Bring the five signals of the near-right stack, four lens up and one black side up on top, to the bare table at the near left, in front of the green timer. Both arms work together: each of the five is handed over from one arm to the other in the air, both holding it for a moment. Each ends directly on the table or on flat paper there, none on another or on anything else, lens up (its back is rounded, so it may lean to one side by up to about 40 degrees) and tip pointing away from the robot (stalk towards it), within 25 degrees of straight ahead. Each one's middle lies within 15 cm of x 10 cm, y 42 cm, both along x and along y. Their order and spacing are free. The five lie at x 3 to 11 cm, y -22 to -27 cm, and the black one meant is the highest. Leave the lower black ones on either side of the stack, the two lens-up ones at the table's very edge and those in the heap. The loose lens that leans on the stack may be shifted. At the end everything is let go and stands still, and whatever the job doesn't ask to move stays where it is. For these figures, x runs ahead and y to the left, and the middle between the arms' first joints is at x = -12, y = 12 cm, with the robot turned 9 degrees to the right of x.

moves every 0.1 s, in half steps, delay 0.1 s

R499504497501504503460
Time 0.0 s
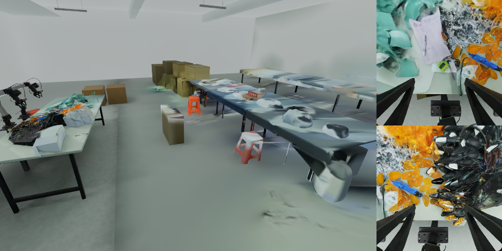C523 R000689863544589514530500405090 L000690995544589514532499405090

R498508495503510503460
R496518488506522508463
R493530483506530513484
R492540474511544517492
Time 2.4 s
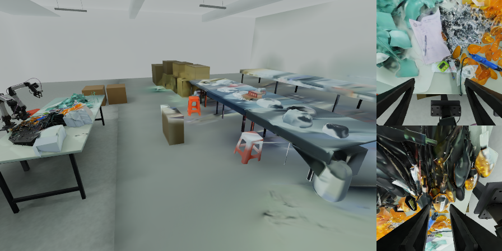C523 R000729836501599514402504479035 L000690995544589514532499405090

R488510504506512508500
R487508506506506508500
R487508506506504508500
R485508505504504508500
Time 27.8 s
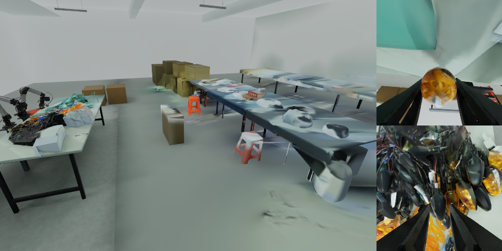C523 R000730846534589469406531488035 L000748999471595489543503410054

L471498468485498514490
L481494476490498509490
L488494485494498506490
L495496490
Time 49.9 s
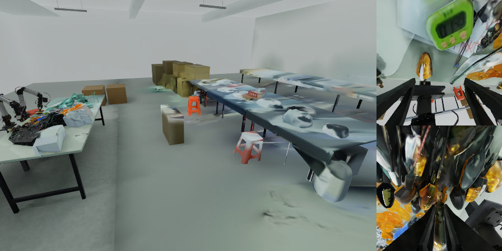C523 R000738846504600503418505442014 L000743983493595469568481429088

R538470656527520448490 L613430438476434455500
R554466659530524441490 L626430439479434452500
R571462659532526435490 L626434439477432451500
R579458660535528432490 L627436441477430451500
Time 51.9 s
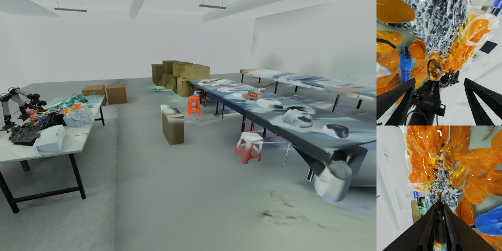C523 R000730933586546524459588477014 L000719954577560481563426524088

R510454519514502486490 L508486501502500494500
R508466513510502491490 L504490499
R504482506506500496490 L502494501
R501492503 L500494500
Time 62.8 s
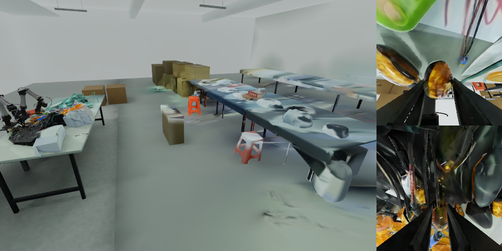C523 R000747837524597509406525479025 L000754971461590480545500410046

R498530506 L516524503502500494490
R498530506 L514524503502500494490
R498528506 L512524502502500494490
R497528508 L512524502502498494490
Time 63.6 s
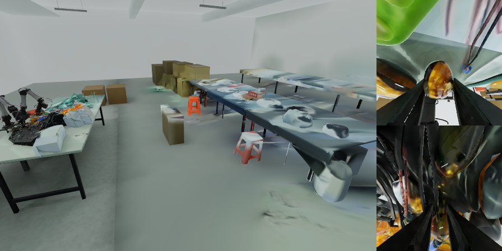C523 R000752837525596509406526479025 L000758971461590480544500410046

R490514509 L513510505502498494490
R490514509 L514510503502498494490
R491512507 L514510503502500494490
R494506504 L513508505502500494490
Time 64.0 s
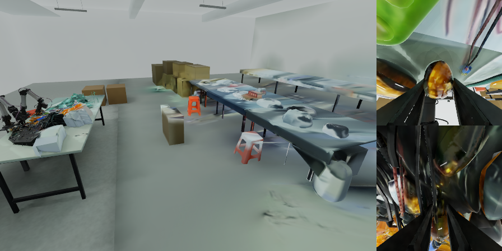C523 R000753837524597509406526479025 L000758971461590480544500410046

L513508505502500494490
L514508503502500494490
L514508503502500494490
L514508503502500494490
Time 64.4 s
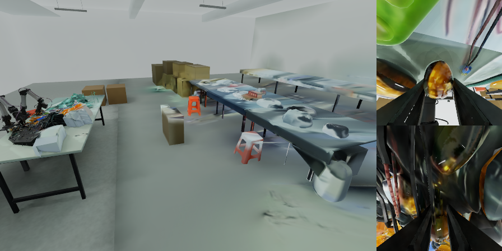C523 R000753838524597509405525480025 L000758971461590480544500410046

R500500500499502502476 L514508503502500494514
R500500500500502500476 L514508503502498494511
R499500502500500500486 L514508503502498494510
R498500499500500500486 L502500501
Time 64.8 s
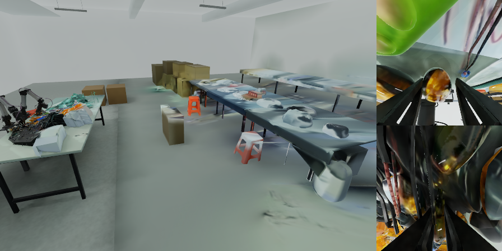C523 R000753838524597509405525480016 L000760971463591481545500410057

R500500500500500500486 L494494498
L490492499
R499498502 L492488499
R498496506 L492482499
R496490511 L496468499497498501500
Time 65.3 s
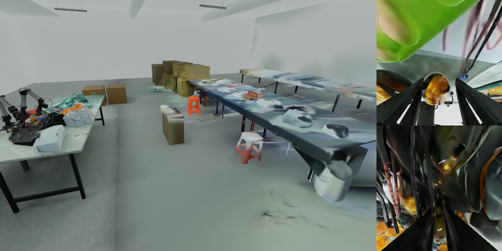C523 R000753838524597509405525480016 L000760972464592481545499411057

R495484520 L502456501496496499500
R492470529 L512436502495488490500
R489458532 L518420502493480485500
R488442538 L525412496487466476500
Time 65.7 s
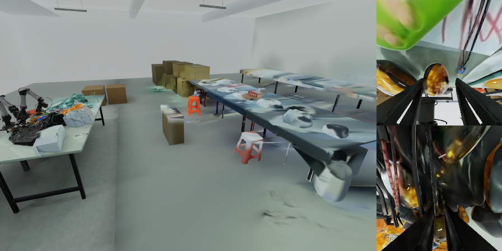C523 R000752842523597510406525479016 L000756971465592480546498411057

R491432543 L531410490480456472500
R497424561501504492490 L543416481475448468531
R506420572502504484490 L557420476472442465531
R512428591502504475490 L577428470472440460517
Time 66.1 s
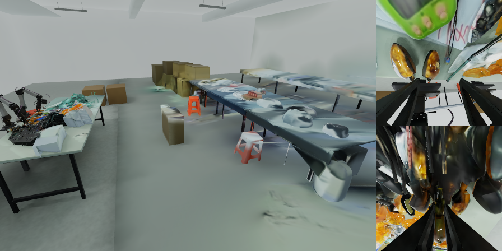C523 R000744851525596511407527476016 L000745971484594468563485424079

R520434605504506470490 L592432467470438458500
R530446619508508460490 L611434467472436454500
R540454625510510453490 L621436471471434449500
R549460630511512446490 L625438472471434449500
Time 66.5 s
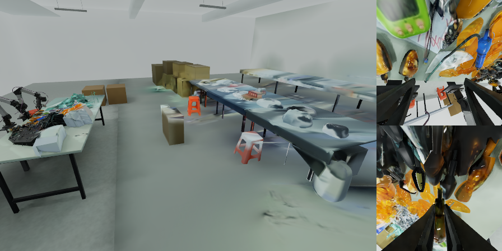C523 R000736871536592515412539471015 L000737967512589457578465448088

R559458632512514443490 L623438470471434449500
R568450632516514438490 L627436471471434449500
R573448634516516436490 L630430476473434446500
R572446636519514435490 L634424482473434444500
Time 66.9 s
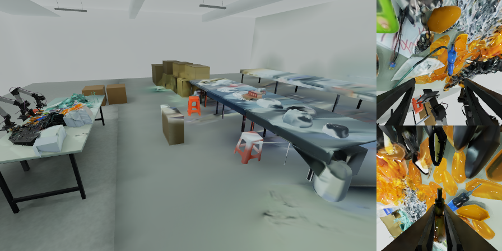C523 R000735895553582520424557469015 L000732961541580456582446479088

R573440641520514433490 L634418486474434442500
R575428641524512432490 L625418496479440446500
R577414642527512431490 L613418504482446449500
R575404631530512434490 L591422511486456455500
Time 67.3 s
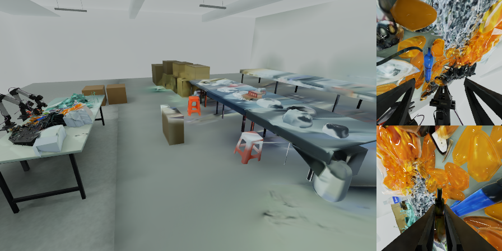C523 R000736917569568523440573468015 L000728956565566463573432508088

R567404615528510440490 L572432513491464461500
R555412583524510451490 L550446514496476471500
R544422560520510461490 L536458513498486476500
R534432535517508470490 L528464512500492481500
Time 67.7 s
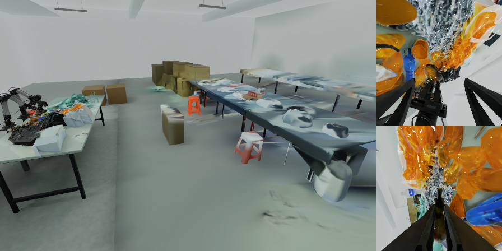C523 R000732933582550528456586474015 L000723956577556470563426523088

R528442523512508477490 L520468509502496484500
R522448514510506483490 L517474506503496486500
R521454514509506486490 L517474506503498484500
R519458513509504486490 L515476505503498486500
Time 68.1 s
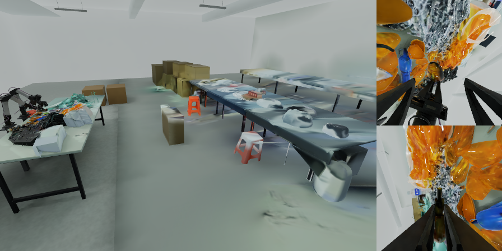C523 R000729935585545528461589477015 L000722956579554472560424525088

R519458513509504486490 L509482503503500491500
R516466510506504489490 L506488502502500494500
R511478506505502493490 L502494501
R504490501 L500496500
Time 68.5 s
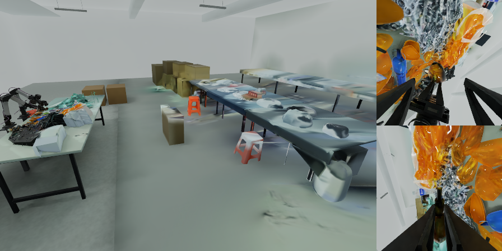C523 R000725937587540528465591480015 L000720957582551473557421524088

R500500500
R499504497
R499506497
R498506499
R498506499
R498506499
R499504497
R498504499
R498504499
R498504499
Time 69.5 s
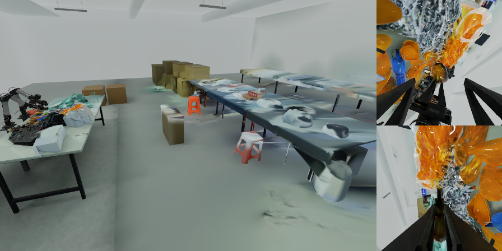C523 R000723937588538528466592481015 L000719957582550473556421524088

R498504499
R498504499
R498504499
R499504497
R498504499
R498504499
R498504499 L509506493
R498504499 L517508487
R499504497 L533514473
R498504499 L544516471
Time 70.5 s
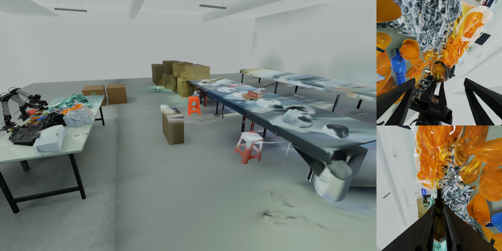C523 R000723937588538528466592481015 L000720955582551473557421523088

L547508476
L550494484498496493500
L550484490499494491500
L548486490499496491500
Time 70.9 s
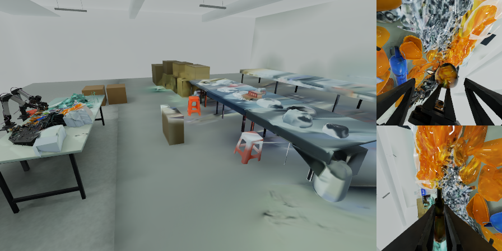C523 R000724937588539528466592481015 L000725951580554472560423522088

L543490492498496493500
L539490493498496493500
L533488497496496492500
L534488495496496492500
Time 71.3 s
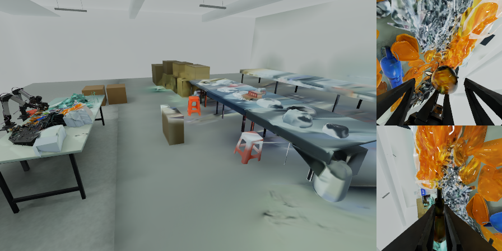C523 R000724937588539528466592481015 L000725949580553472559422522088

L536490496496496492500
L536494494498498495500
L531492496498498495500
L529488497498498493500
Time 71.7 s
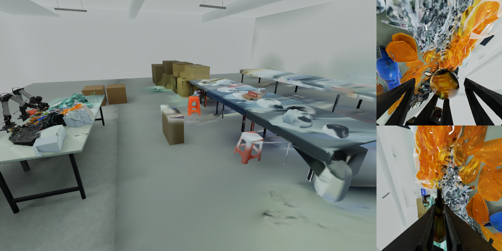C523 R000724937588539528466592481015 L000726949580553473559422522088

L524486498498498493460
L523486500498498493460
L522488499498498495460
R503496499 L518492498497498497460
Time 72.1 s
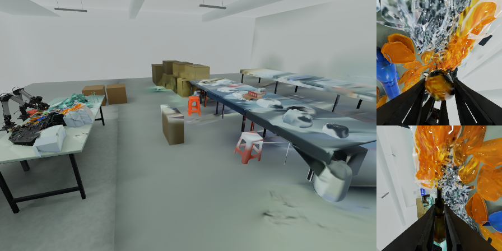C523 R000724937588539528465592480015 L000726949581552473557421523049

R502496501 L518492498497498497460
R501496503 L515492499497498497460
R498494506 L512492502499498497460
R497494508 L509490503
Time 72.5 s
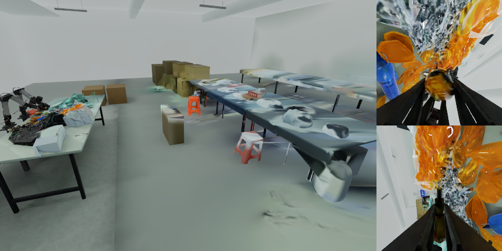C523 R000725936588539526465592480015 L000726948581552472558422522049

R495496509 L507490505
R494496511 L506492506
R494496511 L506490506
R495496509 L506492506
R495496509 L506492506
R495496509 L504492506
R495496509 L504492506
R495496509502498501527 L504492506
R495496509502498501527 L504494506
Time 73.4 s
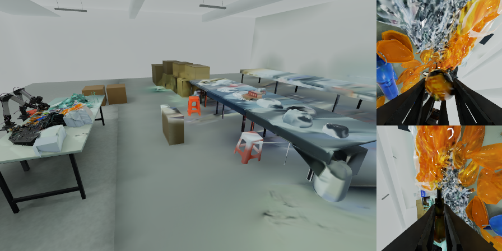C523 R000724935588539526465592481018 L000726948581552472558422522049

R495498507500498500521 L503494503
R509496493
R510498489 L495502496
R510498489 L495500496
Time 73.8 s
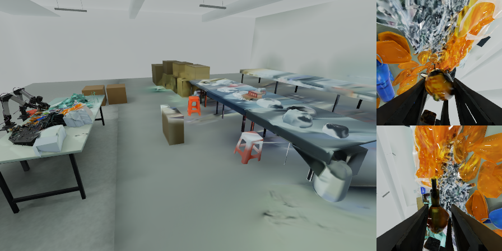C523 R000724938587539529466592481041 L000725949582551474557421525049

R506498483 L495500502
R502498477 L494500511
R498496463495498502500 L484502526501508503490
R492496450492494506500 L473504541504512506490
R485496440483482513500 L448510556508522513490
R480502436474470518500 L426514559510534520490
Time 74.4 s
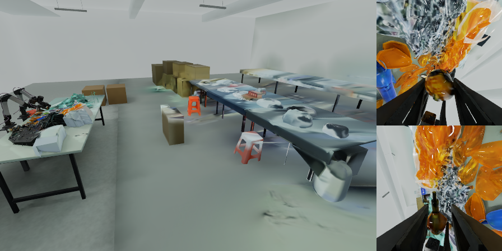C523 R000723934587540530465591480041 L000725954582552474557421523049

R473512439460454528500 L397518557513548528490
R467524444451442536500 L380520551515560535490
R460534452442430545500 L360528541515570541490
R457530459438422548500 L346534534513576547490
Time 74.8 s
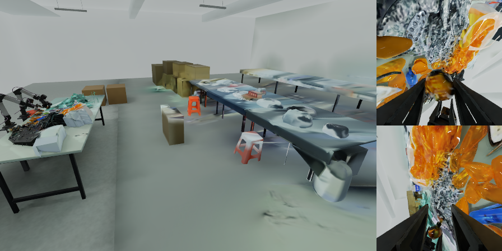C523 R000720924576553538460583462041 L000727970571563468568427507049

R452522462440418551500 L332544529511578553490
R443524456439414553500 L322556524507578558490
R436538452437414556500 L315554519504578559490
R430548445434414559500 L314544521504578559490
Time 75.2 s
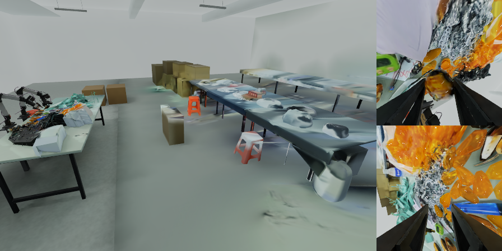C523 R000717919550575543465563430041 L000731983546579460578442477049

R426548440434416561500 L319536527506576560490
R426536433436416560500 L322530530506576560490
R428528428439418559500 L329532526506574560490
R426522421439418559500 L338532527506572561490
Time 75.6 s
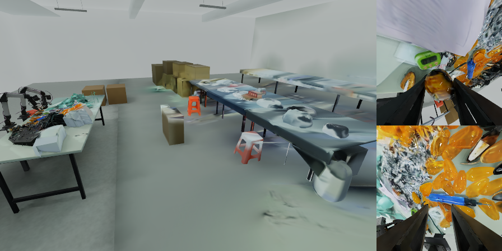C523 R000720914517594529485532406041 L000738994515591461577464446049

R425522407446418544500 L356532523504570561490
R424520397453416532500 L369532521504568559490
R425520376458412523500 L388526515502558554490
R431520367461408520500 L401522509501550551490
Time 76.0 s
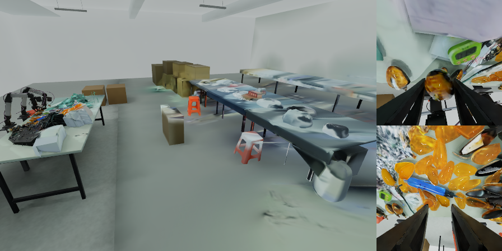C523 R000723905495599510519511403041 L000745999484595472561487422049

R435518356468402512500 L414516497497538545490
R438512353477396505500 L423512490494530540490
R443512357485392499500 L437502480490520533490
R454516367492390493500 L447496475489514526490
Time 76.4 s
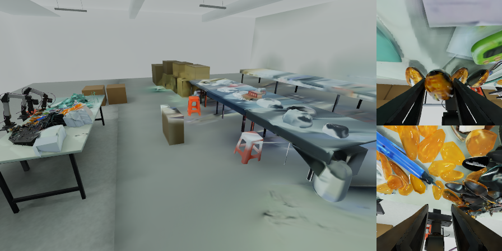C523 R000727885490599493559500419041 L000749999469593482549500413049

R466524382495390490520 L453492471485508524490
R470530394495388490520 L454492467484506522490
R477534409497388490510 L455492465484504522490
R479536421497390490500 L455492465484504522490
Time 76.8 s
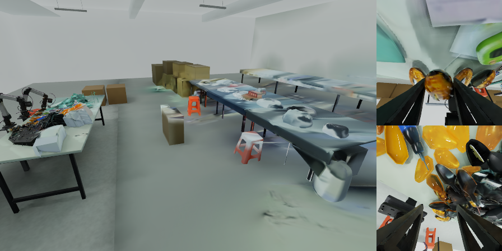C523 R000731866502600490590494456060 L000749999467593484546502411049

R484534437496400492500 L457490466484504522490
R484530450496412494500 L464488470485502518490
R488522468497430497500 L473488475488500515490
R487520478497446501500 L479490482492500510490
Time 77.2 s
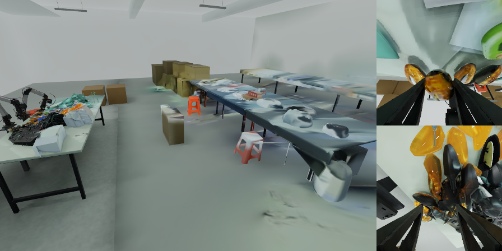C523 R000735854512599491599488497060 L000749999461590481545501411049

R486514493501462504500 L487492489494500506490
R483514500502476507500 L492496493
R480512503502486507500 L499496497
R478512503504494508500
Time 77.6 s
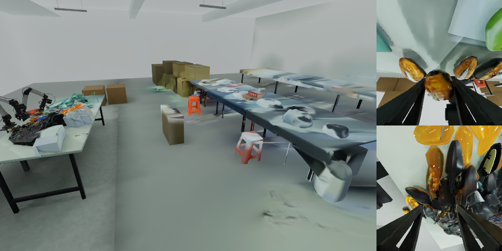C523 R000736852516598492598485515060 L000748999458588478545499411049

R476510502503496510500
R476510502503498510500
R478510503501498509500 L504500501
R483506500502500507500 L504500501
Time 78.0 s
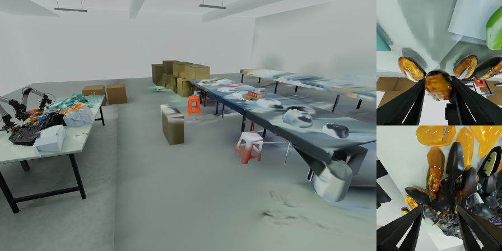C523 R000736852516598493597486517060 L000748999457588478545499411049

R487504500
R492500499 L504500501
R496500501
hold
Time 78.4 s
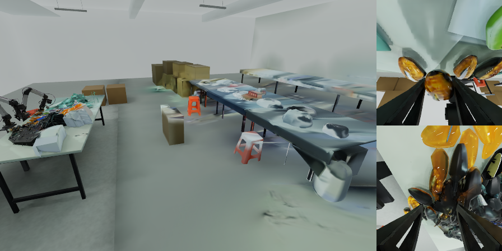C523 R000737852514599494598488517060 L000748999457588478545499411049

hold
hold
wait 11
R499510502493502495500 L501506503
R497520503486504491500 L501512503
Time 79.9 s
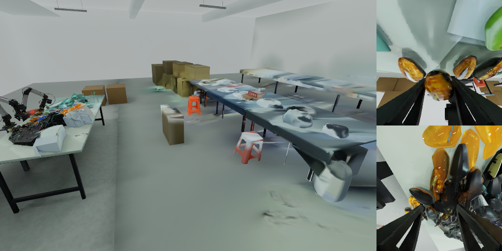C523 R000737852513599494598488517060 L000748999458588478545499411049

R493540508474510484500 L499522502
R497550509464514476500 L498532499
R504554506458518470500 L495540496
R513550498457522466500 L490544492
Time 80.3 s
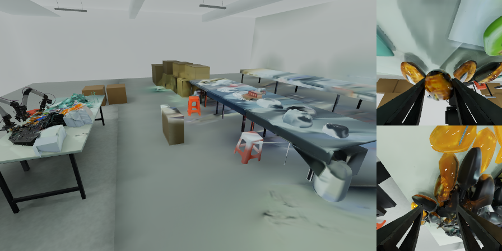C523 R000745856515597483597488519060 L000750999460589479545500411049

R522530491469522468500 L490534492
R529526485478520473500 L491534495
R531522484485516476500 L491534495
R524520487487510483500 L490532492
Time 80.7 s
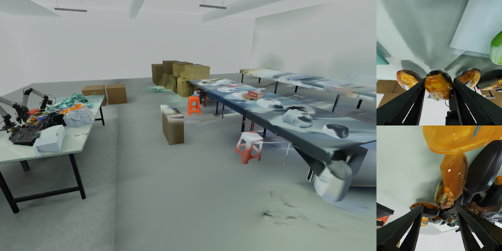C523 R000751856523592468597481514060 L000754999460589479545500411049

R520520490492504487500 L488528492496500505490
R520516490493502489500 L490522492
R519516490494502492500 L488520492
R517516487496500494500 L486518491496500505490
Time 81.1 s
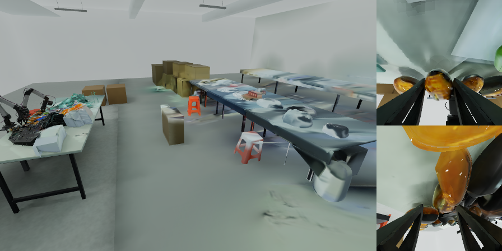C523 R000755855525590465597478512060 L000757999460589480545500411049

R515512488496500494500 L487516489496500505490
R513512488495498496500 L487514489496500505490
R512514489495498496500 L485512488495500507490
R510514489494498498500 L485510488495500507490
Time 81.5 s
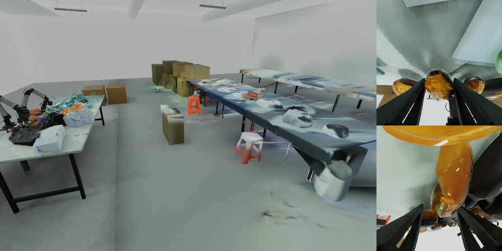C523 R000757854526590465596476512060 L000758999460590480545500411049

R508510490494498498500 L485510488495500507490
R507506492494498498500 L488508492496500505490
R507502492 L488508492
R507502492 L488506492
